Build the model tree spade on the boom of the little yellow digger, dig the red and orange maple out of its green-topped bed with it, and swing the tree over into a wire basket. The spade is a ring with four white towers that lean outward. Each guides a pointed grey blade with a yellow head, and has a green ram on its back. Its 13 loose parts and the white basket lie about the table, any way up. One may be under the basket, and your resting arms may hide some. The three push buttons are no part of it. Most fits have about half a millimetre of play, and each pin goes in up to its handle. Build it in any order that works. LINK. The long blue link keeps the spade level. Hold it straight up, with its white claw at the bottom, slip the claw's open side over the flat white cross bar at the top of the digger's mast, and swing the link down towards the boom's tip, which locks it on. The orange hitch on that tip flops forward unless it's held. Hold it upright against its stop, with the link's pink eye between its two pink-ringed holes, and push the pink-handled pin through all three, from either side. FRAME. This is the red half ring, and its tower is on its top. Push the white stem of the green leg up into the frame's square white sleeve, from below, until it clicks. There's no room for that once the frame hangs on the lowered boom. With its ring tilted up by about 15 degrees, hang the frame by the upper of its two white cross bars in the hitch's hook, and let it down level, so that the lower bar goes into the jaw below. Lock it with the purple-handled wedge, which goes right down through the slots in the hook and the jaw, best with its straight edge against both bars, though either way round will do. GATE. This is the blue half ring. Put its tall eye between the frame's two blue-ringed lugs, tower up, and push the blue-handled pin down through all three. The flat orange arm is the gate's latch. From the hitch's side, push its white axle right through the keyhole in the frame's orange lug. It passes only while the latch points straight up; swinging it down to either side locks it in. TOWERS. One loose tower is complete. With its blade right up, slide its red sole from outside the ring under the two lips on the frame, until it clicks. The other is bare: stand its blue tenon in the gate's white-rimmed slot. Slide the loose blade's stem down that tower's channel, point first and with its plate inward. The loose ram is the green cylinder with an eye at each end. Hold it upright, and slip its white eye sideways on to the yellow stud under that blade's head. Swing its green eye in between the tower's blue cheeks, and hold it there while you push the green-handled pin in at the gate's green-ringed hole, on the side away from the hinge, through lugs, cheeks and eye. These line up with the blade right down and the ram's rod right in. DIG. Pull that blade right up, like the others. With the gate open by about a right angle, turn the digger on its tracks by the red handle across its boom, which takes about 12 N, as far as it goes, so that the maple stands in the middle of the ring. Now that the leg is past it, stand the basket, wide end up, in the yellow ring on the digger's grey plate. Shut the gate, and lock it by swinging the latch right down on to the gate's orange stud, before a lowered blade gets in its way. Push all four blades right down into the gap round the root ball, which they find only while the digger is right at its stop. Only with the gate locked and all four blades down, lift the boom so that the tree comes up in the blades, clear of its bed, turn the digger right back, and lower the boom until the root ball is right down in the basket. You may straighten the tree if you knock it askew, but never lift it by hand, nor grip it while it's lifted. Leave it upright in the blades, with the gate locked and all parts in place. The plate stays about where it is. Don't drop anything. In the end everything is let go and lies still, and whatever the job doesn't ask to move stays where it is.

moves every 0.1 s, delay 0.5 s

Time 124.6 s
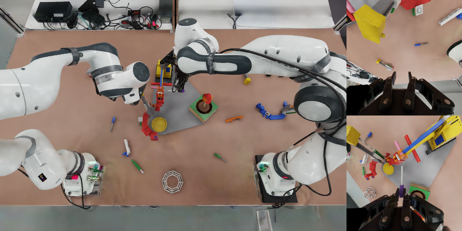C570 R503709362496597475554523581013e596609309 L411702362446582519471503404038e371591279

R476486503512462482490 L475544584497479499500
R472485504513460481490 L479547584497479499500
R470485505513460480490 L484552585497480498500
R471485506513459480490 L487557584497480499500
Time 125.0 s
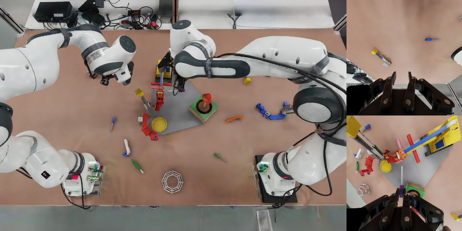C570 R503708362507598483541513591013e593610308 L397706383444583508492504400038e377594291

R471484506514459480490 L495561578497481499500
R472484507514460479490 L502564572497482499500
R474483506515460479490 L510562560497485499500
R475483506515460478490 L515557551497488499500
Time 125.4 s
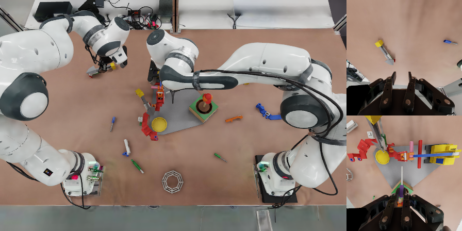C570 R497703362528596505502494600013e584615306 L388716405445583495513503401038e386604311

R476484505516460478490 L515547538497490499500
R477485505516460478490 L514538529498492499500
R479489504516459479490 L509526518499494499500
R480492504516459479490 L505518510499495498500
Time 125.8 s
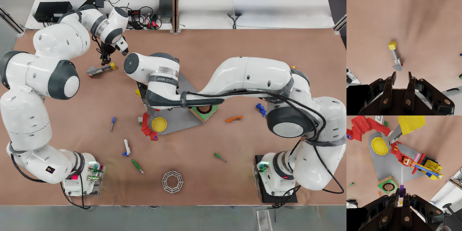C570 R490700364536588530463484592013e576620302 L386728423447584486529502404038e392620328

R487495504515461480490 L502512504499495498500
R493496503515464481490 L501510501499496498500
R500498502513470484490 L500510499499496498500
R504499501512475486490 L500512498498496498500
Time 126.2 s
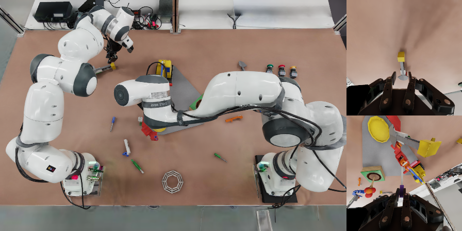C570 R479696365533572561423483561013e571621297 L390740434448583481536501407038e396638340

R507503501509482490490 L500513498499497498500
R507507500506488493490 L500511500499498498500
R507508501504493495490 L501507501
R506507502503496497490 L502502501
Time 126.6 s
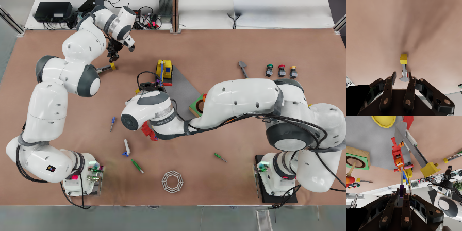C570 R472698366516558580404492526013e572618294 L391740436448583481536502407038e396643342

R505502502503498498490 L502498501
R504498502503499499490 L502496500
R503495502 L501497499
R502494502 L500498498
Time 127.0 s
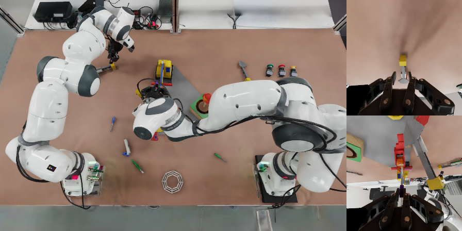C570 R473702366508553585401498511013e575616293 L390744435450584478539499408038e396644343

R502494502 L499498497
R502494502 L499498497
R502494502 L499499498
R502495500 L499499498
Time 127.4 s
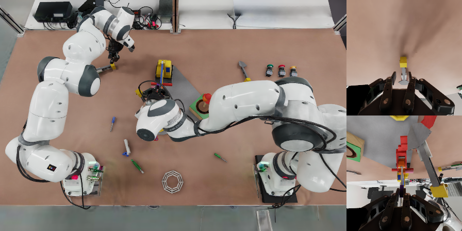C570 R473704366508552585400500509013e575616293 L391744436450584479539500408038e395645343

R502496499 L499499498
R502497499 L500499498
R502498500 L500499498
L499499498
L499499498
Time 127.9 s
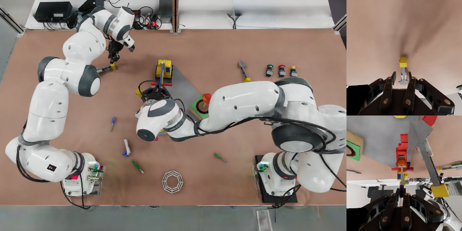C570 R473703367508551586400500509013e574615293 L391744436450584479539500408038e395645343

L499499498
hold
hold
hold
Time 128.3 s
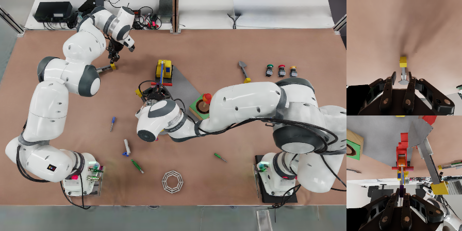C570 R474702366507550586400500509013e575615292 L391744436450584479539499408038e395645343

hold
L499500502
L499501502
L499501502
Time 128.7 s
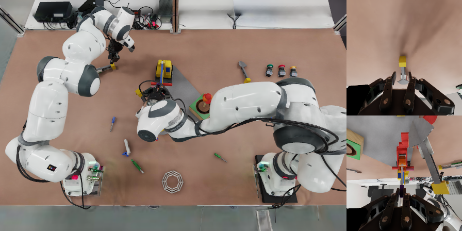C570 R474702366507550586400500509013e575615292 L391744435450584478539499408038e395645343

L499500502
L499500502
L499500502
L499500502
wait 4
R499504500 L496506499
